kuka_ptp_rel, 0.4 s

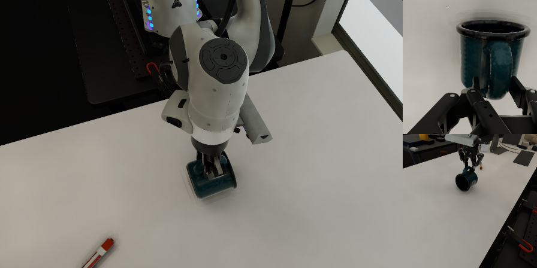R joints -2 17 -7 -132 -6 148 84, 520 -90 117, -1 -7 -100, 100 0 -1, 42. Camera 832 -216 825, -47 18 -86, 35 94 0

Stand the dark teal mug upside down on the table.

PTP_REL {A1 -0.33, A2 -0.10, A3 0.33, A4 0.02, A5 -0.20, A6 -0.10, A7 0.14}
GRIP(41.5)
